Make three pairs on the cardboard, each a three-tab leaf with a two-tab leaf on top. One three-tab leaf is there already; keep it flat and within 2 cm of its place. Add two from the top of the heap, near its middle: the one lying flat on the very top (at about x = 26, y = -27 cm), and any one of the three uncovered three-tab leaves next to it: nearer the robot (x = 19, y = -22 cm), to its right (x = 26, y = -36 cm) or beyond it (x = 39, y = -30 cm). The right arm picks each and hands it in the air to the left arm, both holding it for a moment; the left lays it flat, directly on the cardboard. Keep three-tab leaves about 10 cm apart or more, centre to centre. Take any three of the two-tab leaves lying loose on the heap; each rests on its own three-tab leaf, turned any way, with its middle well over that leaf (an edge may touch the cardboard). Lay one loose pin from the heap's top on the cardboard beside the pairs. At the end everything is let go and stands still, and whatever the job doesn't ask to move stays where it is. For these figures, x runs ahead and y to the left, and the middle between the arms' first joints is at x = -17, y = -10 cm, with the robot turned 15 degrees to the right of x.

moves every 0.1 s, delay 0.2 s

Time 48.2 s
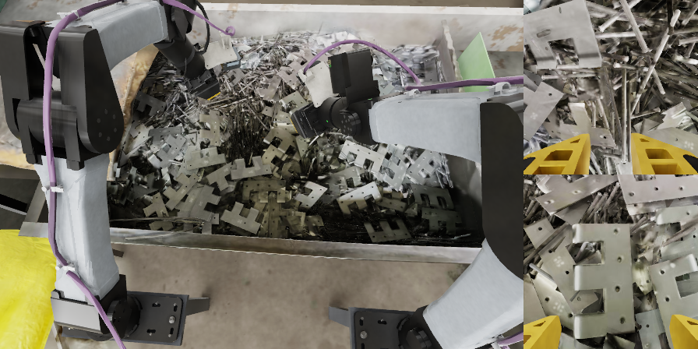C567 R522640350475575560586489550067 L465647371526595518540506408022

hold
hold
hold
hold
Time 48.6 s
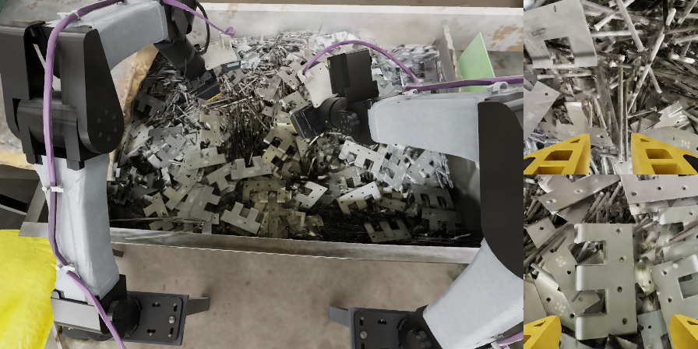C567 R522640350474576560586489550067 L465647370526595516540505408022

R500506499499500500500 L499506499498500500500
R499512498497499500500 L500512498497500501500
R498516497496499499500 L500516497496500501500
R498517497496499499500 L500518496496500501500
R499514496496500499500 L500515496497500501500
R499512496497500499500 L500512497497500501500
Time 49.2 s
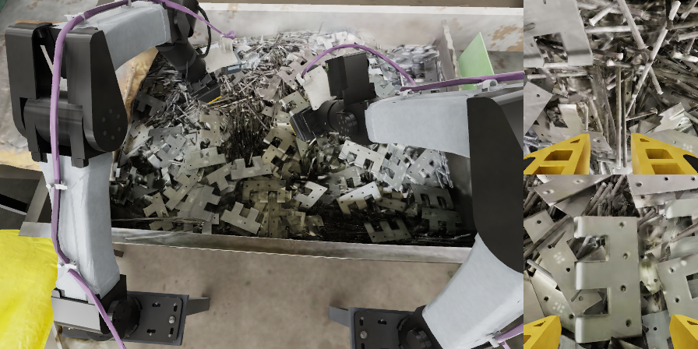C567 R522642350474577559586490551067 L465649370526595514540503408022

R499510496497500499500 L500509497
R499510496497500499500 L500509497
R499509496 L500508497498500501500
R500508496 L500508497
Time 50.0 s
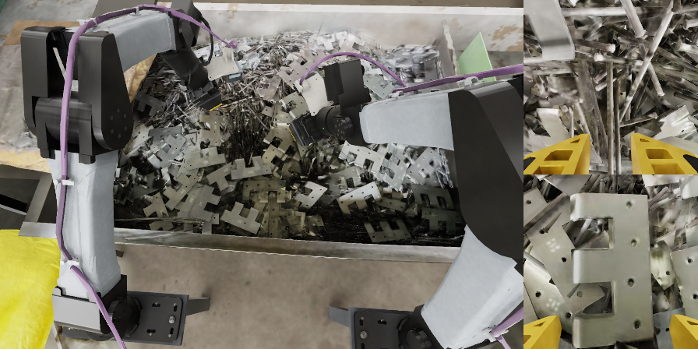C567 R522648349475580555585491551067 L464655368525596510540499408022

R499504497 L500502499
R500503497 L500502499
R500503497 L500502499
R501502497
R501502497
R501502497
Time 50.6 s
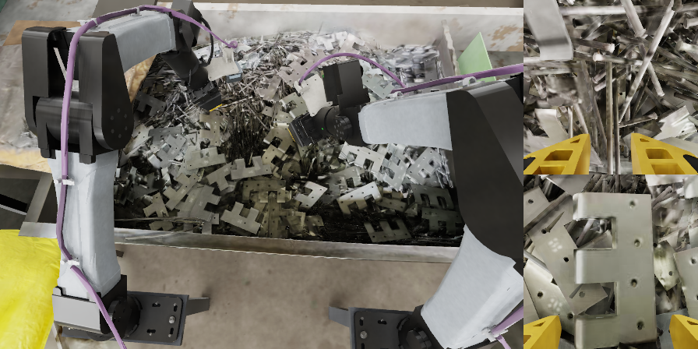C567 R522648349475580555585491552067 L464656368525596510540499408022

R502502498
R502502498
R502502498
R502502498
R502502498
R502502498
R502502498
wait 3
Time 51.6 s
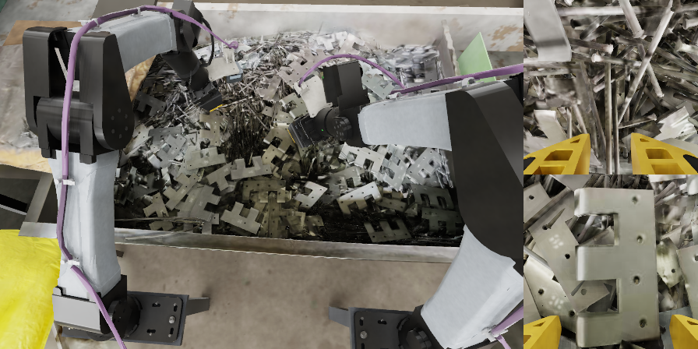C567 R522649348475580554585492552067 L465656368525596509539499408022

hold
R500499501500500500476 L500500500500500500478
R501500501500500500476 L500500500500500500478
R500500501500500500487 L500500500500500500493
R500500501500500500492
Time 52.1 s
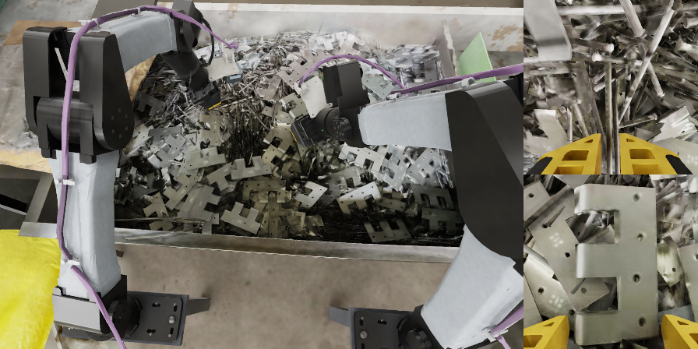C567 R522649348475580554585492552054 L464656368525596510539499408005

R500500500500500500492
R500500500500500500492
R500500500
hold
R500496501 L500498500
R500493502501500500490 L500494501501500499498
R498479505505499501490 L501481505504500499498
R497465508508499502490 L501468508507500498498
R485451504507488502490 L493447504509493498498
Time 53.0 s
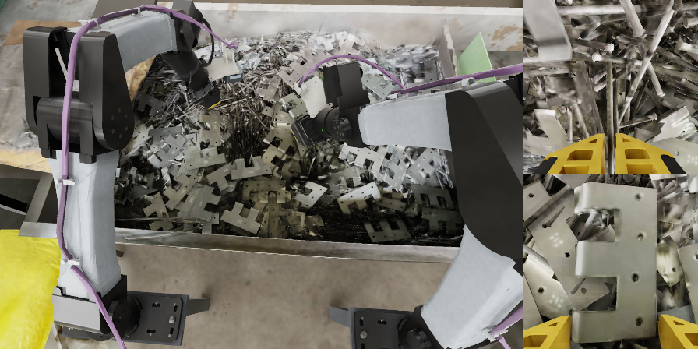C567 R522649348475580554585492552051 L464656368525596510539499408003

R473438499506476501490 L485427500510486497498
R460434492503462500490 L472408492510477497498
R450436486500453500490 L463401488509470496498
R445443474495447499490 L449411479507463496498
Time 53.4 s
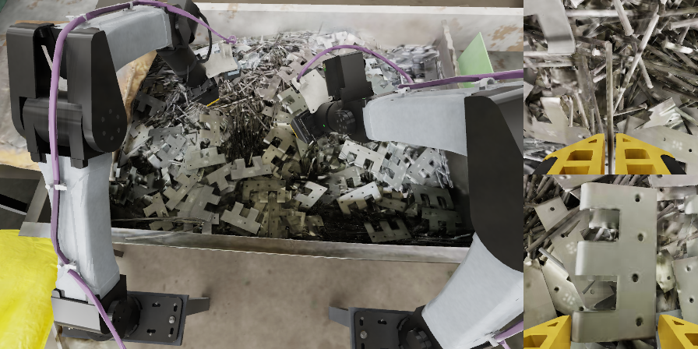C567 R519642348470579553580490560051 L464648366525596513544501410003

R445450464492445497490 L440425472505460496498
R447458458489444496490 L433445464504457495498
R450470453486443494490 L430456463506456495498
R460482450483449493490 L426469463509456495498
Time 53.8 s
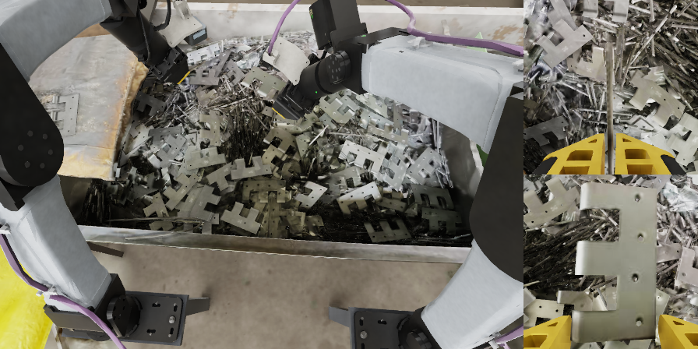C567 R504622349451579537544485589051 L450623361521594527571504429003

R469485449483455494490 L424476468513456497498
R485491454484469496490 L426482475516459498498
R496494461487481498490 L428484481518461499498
R502497468488490500490 L448488494516472500498
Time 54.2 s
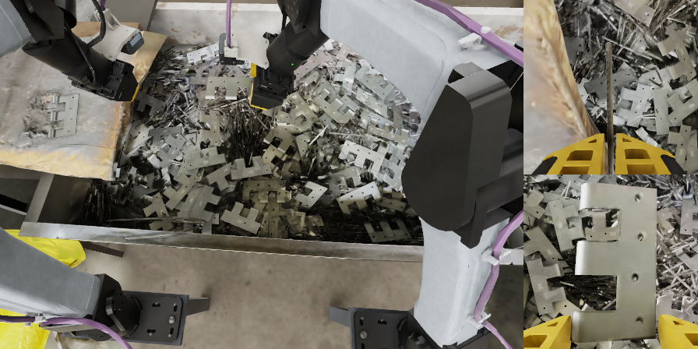C567 R490614344447584509499489599051 L428619344511594532594500466003

R501496476490494501490 L467492504512482501498
R499495482492496502490 L484490512511491502498
R498494485494497503490 L491488512510495502498
R498495488495498502490 L493489510509496502498
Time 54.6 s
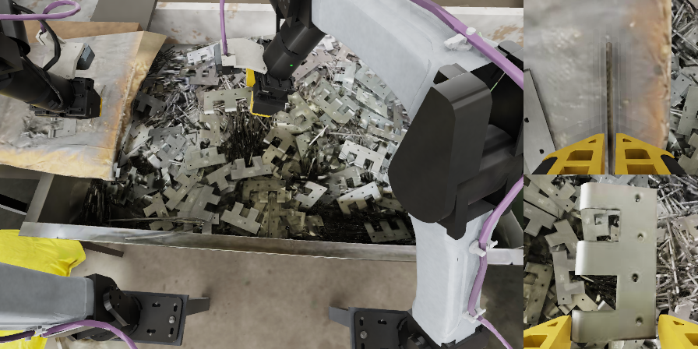C567 R490614339449586499488495599051 L413620338503592538600500493003

R498496492496498502490 L493490508508497502498
R499496495 L493490508508497502498
R499498498 L493490508508497502498
L495489507507498502498
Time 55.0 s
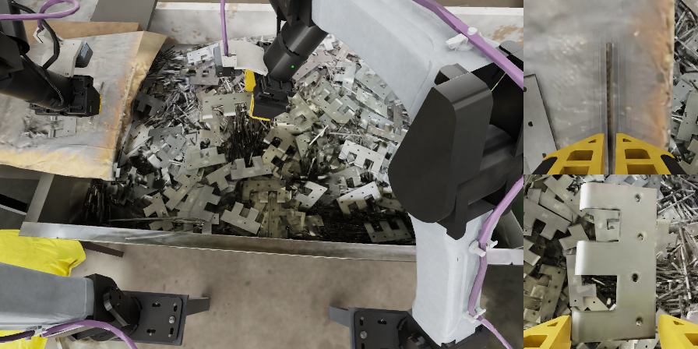C567 R490614336448585494486499599051 L413620339502592539600500494003

R500503500 L495488506507499502498
R500503500 L496489504505499502498
R500502500 L497492502503499501498
R500501500 L498497501
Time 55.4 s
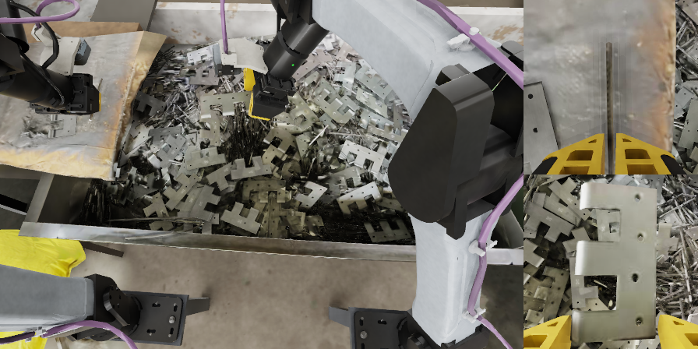C567 R489612336447584493485500599051 L413619341501590544600501496003

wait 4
L500505500498500500498
L500510500497500499498
L500514500496500499498
L500517499495500499498
L500519499494500498498
L500520499494500498498
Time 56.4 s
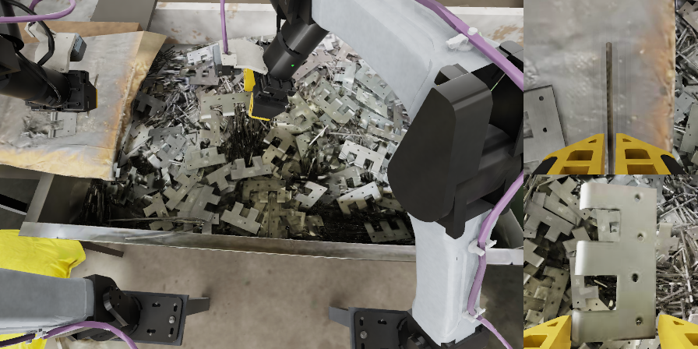C567 R489613336447584492485500599051 L412618341500589546600502496003

L501518499495500498498
L501515499496501499498
L501513499496501499498
L501513500496501499498
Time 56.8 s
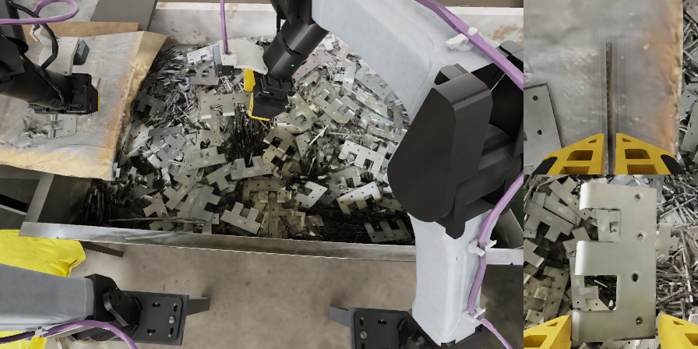C567 R489613336447584492485500599051 L412620341500590544600501497003

L501513499496501499515
L501513499496501499515
L501510499497501499512
L501505500
L501502500
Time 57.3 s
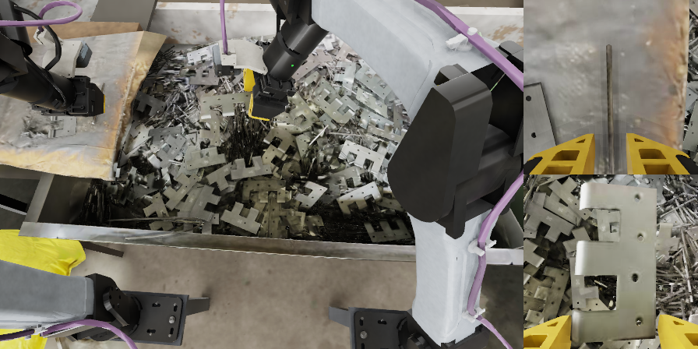C567 R489613336447584492485500599051 L412622341501591541600501497016

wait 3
L500493500502500501500
L500486500504500501500
L509471499510507501540
L517456498516513501540
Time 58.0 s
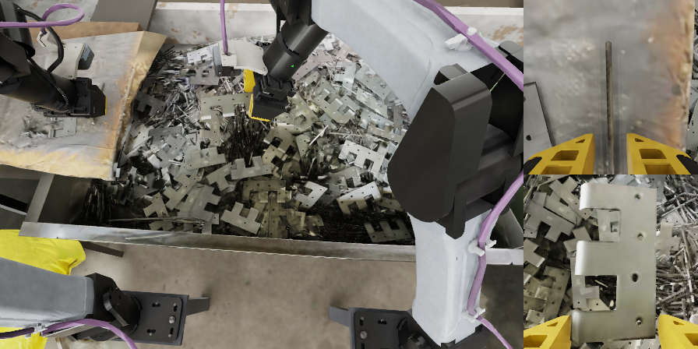C567 R489613335447584492485500599051 L412623341501591540600500497017

L536456495519527497540
L554464494519539493528
L566478493517549490518
L572485491516554489505
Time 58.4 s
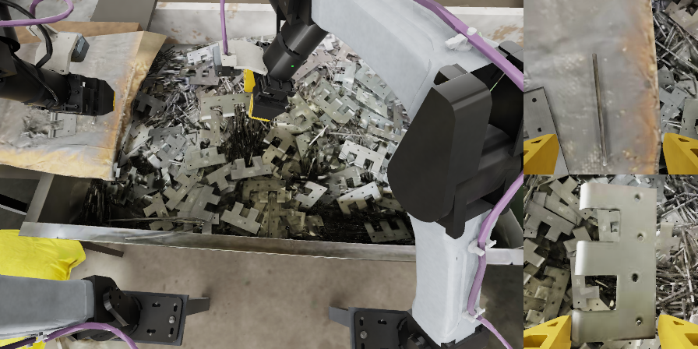C567 R489613335447584492485500599051 L416615340506587550599502485072

L578484490516556488500
L581482487517558487500
L581484483515558486500
L579486481513557486500
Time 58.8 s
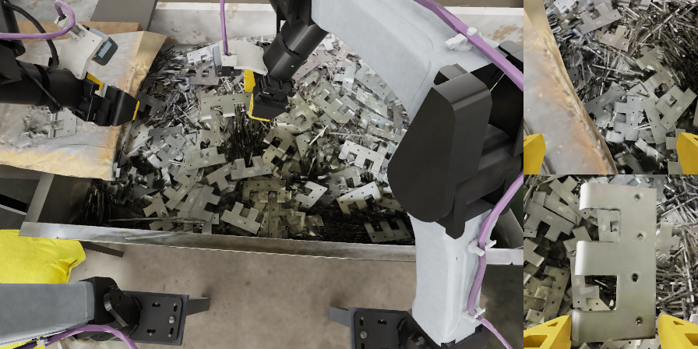C567 R489613336447585492485500599051 L432611340537578551581500442084

L577490483509553486500
L576493483507549486500
L565502484500537488500
L554509484495527490500
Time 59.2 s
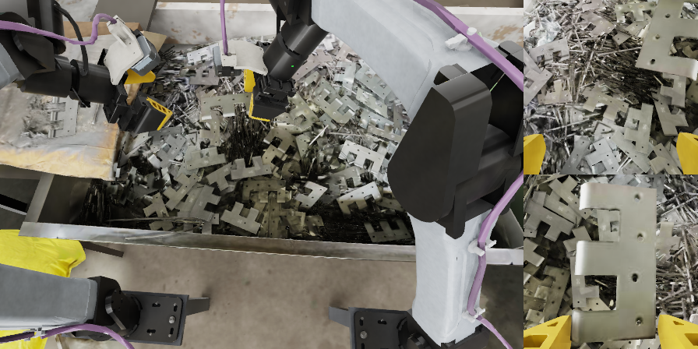C567 R489613336447585492485500599051 L451611338563570534546502411084

L537506486493517492500
L527501488494511493500
L518493489496507493500
L514490489496505493500
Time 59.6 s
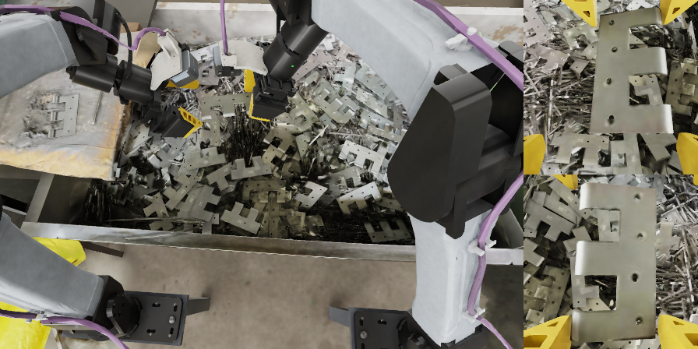C567 R489613336447585492485500599051 L467617337574566512516500401084

L513489490496504494500
L512490490496503494500
L512490490496503494500
L512491490495503494500
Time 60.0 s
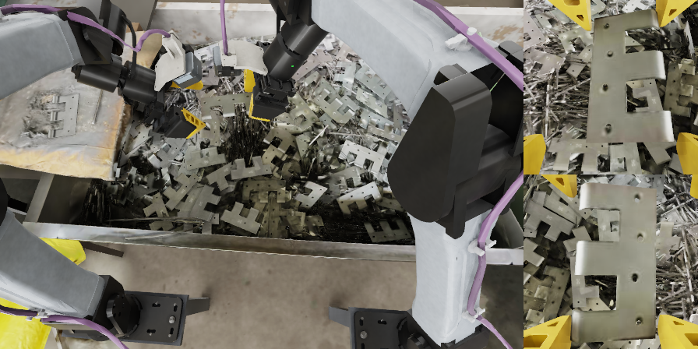C567 R489613336447585492485500599051 L468617336575566509513500401084

L510492491496503495500
L507494493497502496500
L503498495498501498500
L501500498
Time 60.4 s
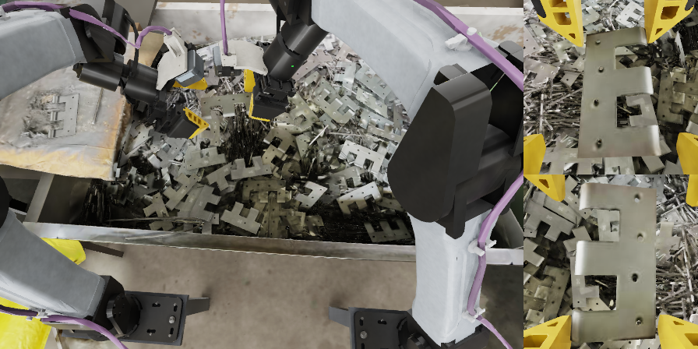C567 R489613336447585492485500599051 L471615335577563506510497401084

hold
hold
hold
hold
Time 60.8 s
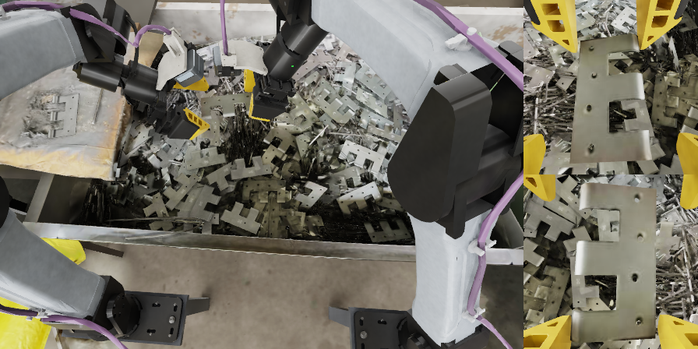C567 R489613336447585492485500599051 L472615334579562505510495401084

L500503501
L500505501
L499505501
L499504501
L499504501
L499503501
L499503501
L499503501
L499503501
L499503501
L499503500
L499503499
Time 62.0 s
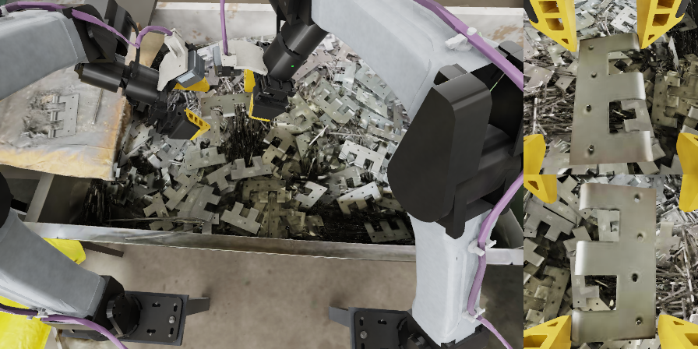C567 R489613336447585492485500599051 L472615334579562504509495401084

L499502499
hold
hold
hold
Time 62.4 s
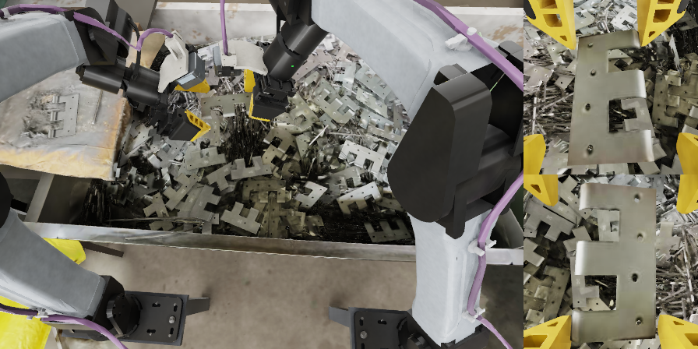C567 R489613336447585492485500599051 L472616334579562505509495401084

L499500500500500500480
L499500499500500500480
L499500499500500500468
L499500499500499500479
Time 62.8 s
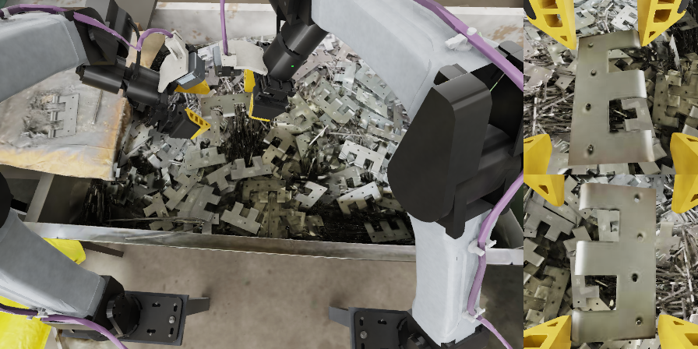C567 R489613336447585492485500599051 L472616334579562505509496401075

L499500500500499500489
L500499500500499500492
L500499500500500501492
L500499500500500501493
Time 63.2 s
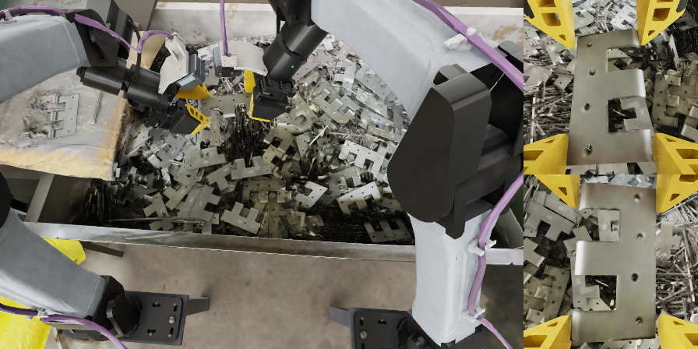C567 R489613335447585492485500599051 L472616333579562504509495401051

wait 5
R500500501500500500515
R500500501500500500515
R505488502501500500511
R510477503 L501497500
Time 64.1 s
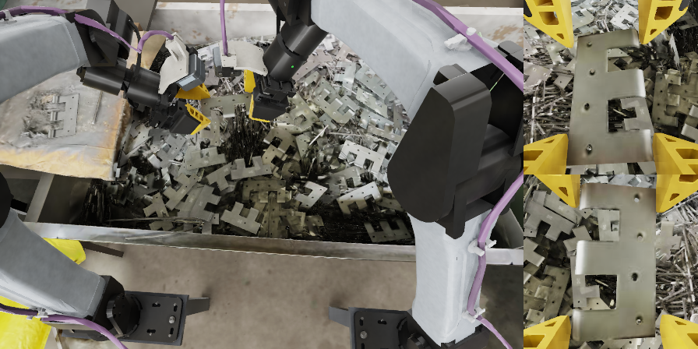C567 R489613335447585492485500599059 L472617333578562505509495401051

R527475509502507501495 L488494507500490499460
R543481513502513502495 L474492513500481499490
R559504518502522503500 L454488522500467500490
R562515524505528505500 L437485532501457501490
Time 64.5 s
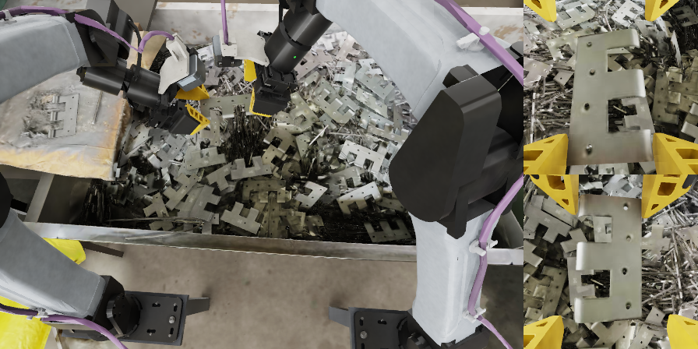C567 R492609337447584495488498599062 L471617334577563506512494401051

R556523531510531507500 L429484539502451502490
R550525539514532508500 L427486543503449503490
R549525544516532508500 L423489544503448503490
R551523548517533507500 L419490545504447503490
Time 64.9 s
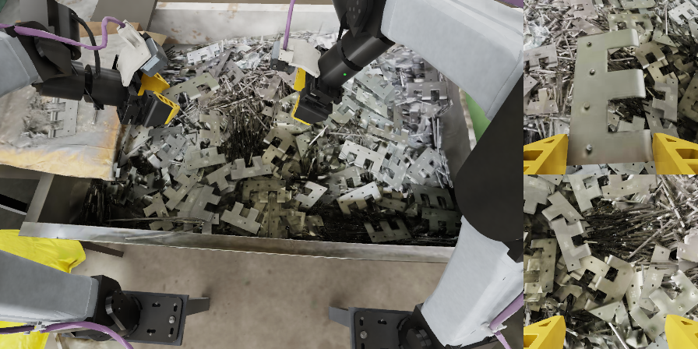C567 R513619339446584507517503599061 L452614340567566534551493414051

R554521550518534506500 L414489547506446503490
R556520550518535505500 L411487547507445504490
R551518545516531504500 L414489544507448504490
R545518541514527503500 L417494543506451504490
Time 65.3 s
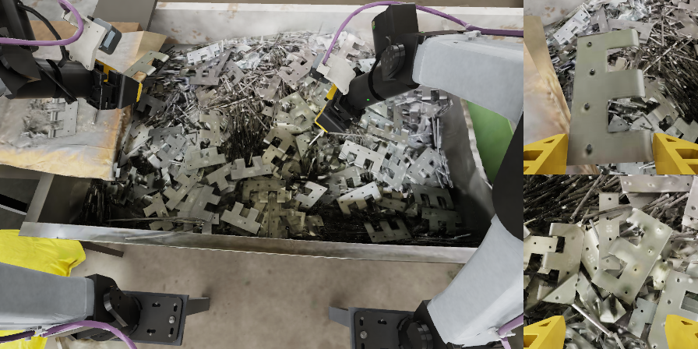C567 R529633346448580529548499588061 L430614352539569561586495450051

R529518531510518501500 L438502535504465503490
R517523519504511500500 L457506528504477502490
R509520511501506499500 L473500520505487502490
R507513507501504499500 L480493517507492503490
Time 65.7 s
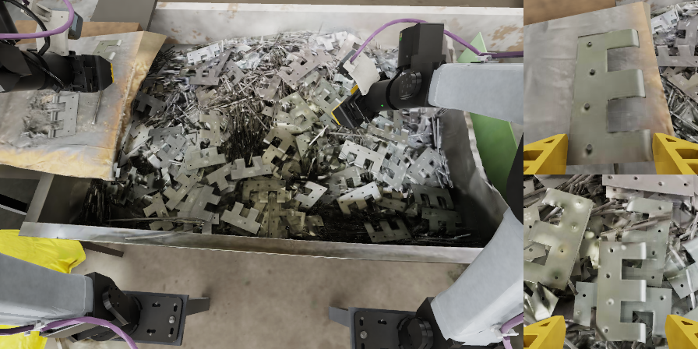C567 R541639355455575548568494573061 L412616360511572569599497488051

R506508506502503498500 L483490517507494503490
R506507506502503498500 L484489517508495504490
R506507505502502498500 L485489516507496504490
R506508504501502498500 L485489516507496503490
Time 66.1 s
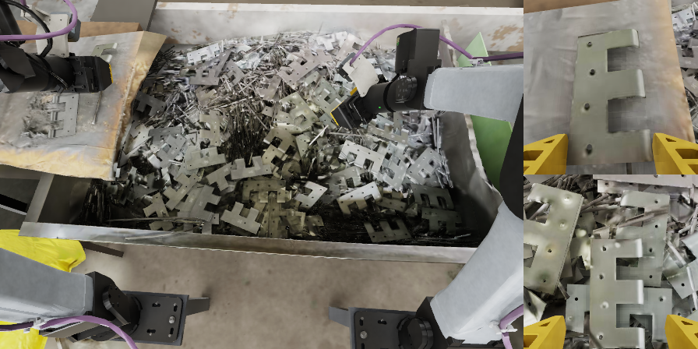C567 R541641356455575549570495572061 L410618360507573568600497493051

R505508502 L487490514507497503490
R505507501 L490491511506497502490
R504504500 L494494507504499502490
R503501501 L498497504
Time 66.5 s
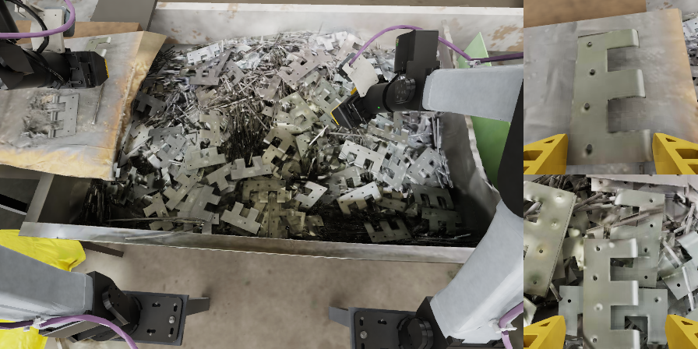C567 R542642356457575550570493571061 L407617363504570571600499496051

hold
hold
hold
hold
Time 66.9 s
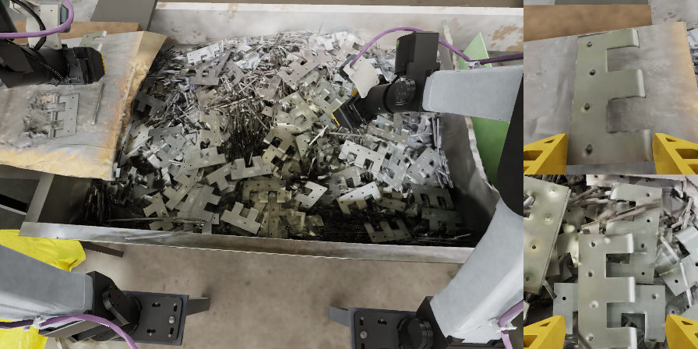C567 R543643357458575551571493570061 L406616365502568573600500497051

L501506499498500499490
L501510499
L502513499497500499490
L502513499496500499490
L502512499497500499490
L502510499497500499490
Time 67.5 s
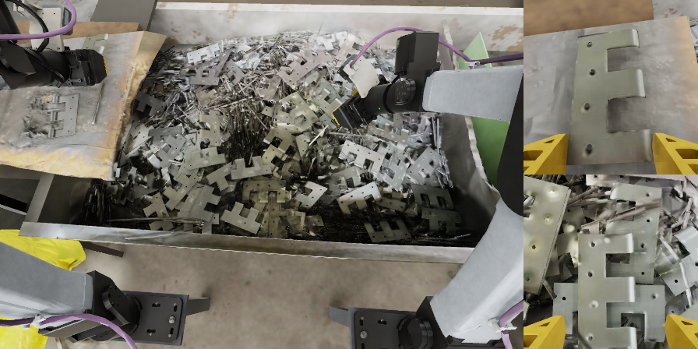C567 R543643357458575551571493570061 L406617365502569572600500497051

L502507499
L502504499
L503503499
L503502499
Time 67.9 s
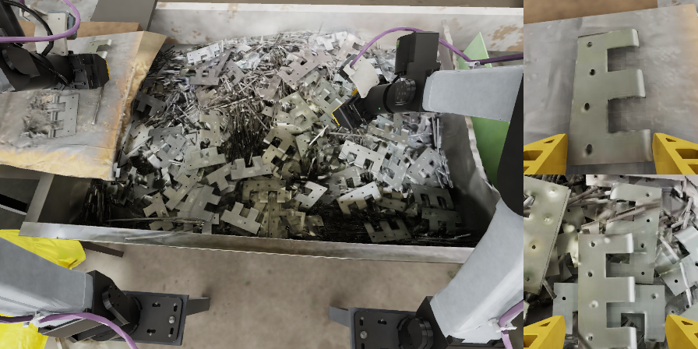C567 R543643357458575551571493570061 L405621365503571571600499497051

L503502499499501500515
L503502499499501499515
L503502499499501499514
L503502499
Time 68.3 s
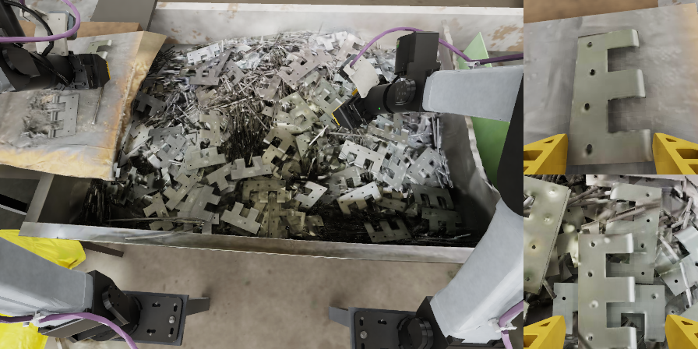C567 R543643357458575551571493570061 L405621365503571570600499497058

L503502499
L503502499
L502502499
L502502499
L502502499
L502501498
L502501498
L503501498
L502501498
L502501498
L501501498
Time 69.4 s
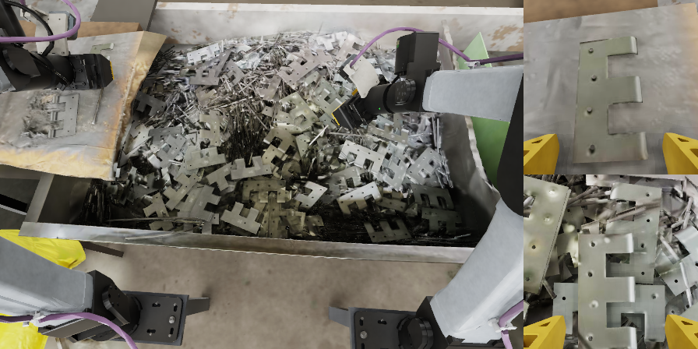C567 R543643357458575551571493570061 L406621365503571570600499497065

L501501498
L501501498
hold
hold
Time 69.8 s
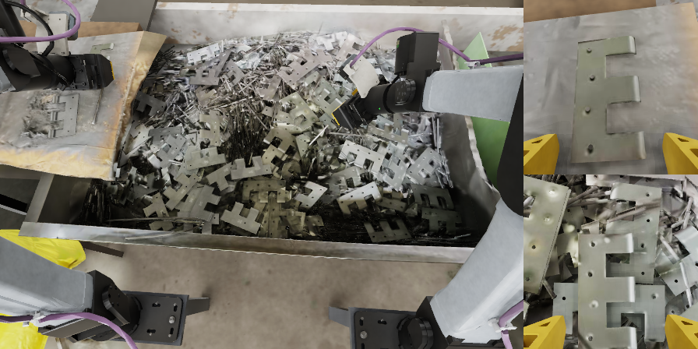C567 R543643357458575551571493570061 L406621365503571570600498497065

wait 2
L500494500502500501500
L500487500503500502500
L507473496505503504500
L515459491507507506500
L537462478502518510500
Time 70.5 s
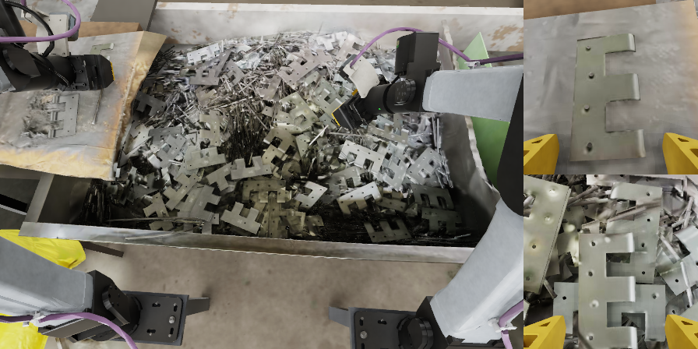C567 R543643357458575551571493570061 L406621364504572570600498497065

L559472468496529513500
L576493459488537514500
L580511451482540515500
L574526448480541516500
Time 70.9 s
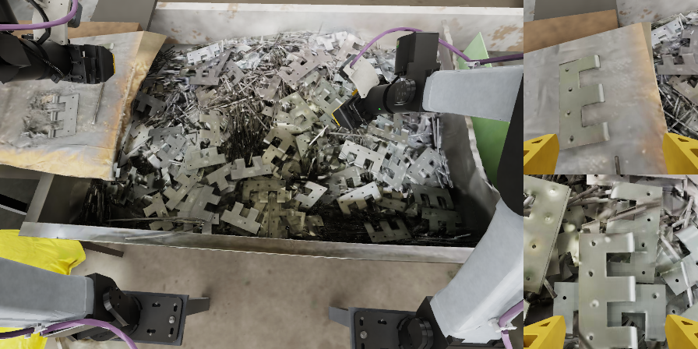C567 R543643357458575550571493570061 L413610361507569572599505485065

L569532448480542518500
L557545454483543519500
L547559459485543520500
L534576466487541520500
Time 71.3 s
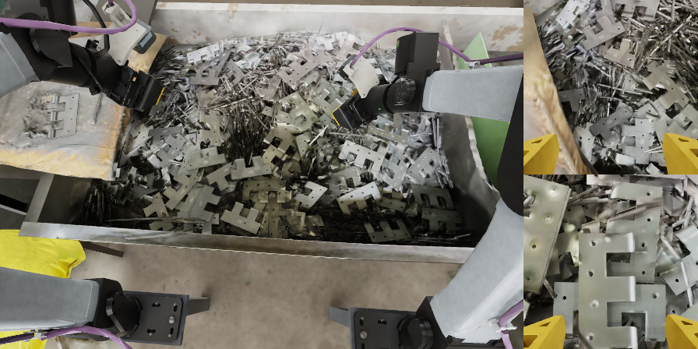C567 R543643357458575550571493570061 L439614350524581553582512444065

L526589470487540521500
L517581476490534517500
L512567485494528514500
L504545491497518510500
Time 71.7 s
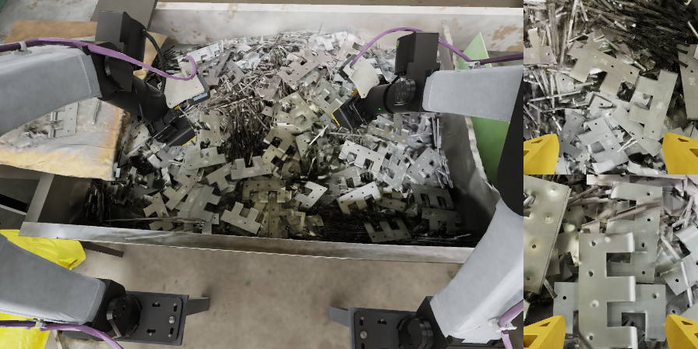C567 R543643357458575550571493570061 L455636337528593525545511411065

L499533493497511507500
L496521493498506505500
L496515493498504504500
L496512493499502504500
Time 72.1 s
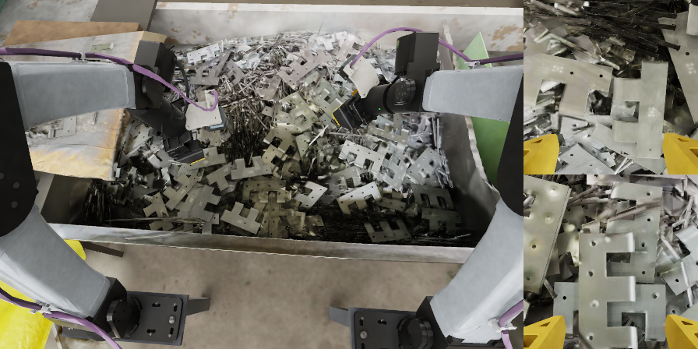C567 R543643357458575550571493570061 L457648335525595516528508404065

L496511493498502504500
L496511492498502504500
L496511491498502504500
L497510492498501503500
